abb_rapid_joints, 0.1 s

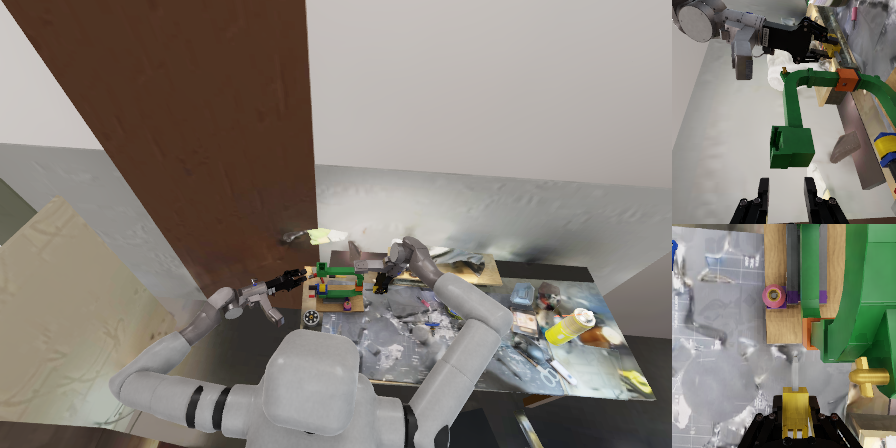R joints 110 37 -127 -79 45 19 62, 484 -178 140, -1 23 -97, 100 8 1, 23. L joints -22 66 40 -109 24 -25 0, 451 104 251, 52 -85 -10, -14 3 -99, 32. Camera -102 -39 1193, 65 4 -76, 8 -100 2
T_ROB_R: MoveAbsJ [110.2,37.1,-127.3,-78.8,44.5,19.0,61.6], vmax, fine, tool0;
T_ROB_R: g_MoveTo 22.7;
T_ROB_L: MoveAbsJ [-22.1,66.3,39.9,-109.3,24.2,-25.3,0.2], vmax, fine, tool0;
T_ROB_L: g_MoveTo 31.5;

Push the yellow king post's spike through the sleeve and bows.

T_ROB_R: MoveAbsJ [109.7,36.5,-127.5,-76.9,44.3,17.9,62.4], vmax, fine, tool0;
T_ROB_R: g_MoveTo 8.6;
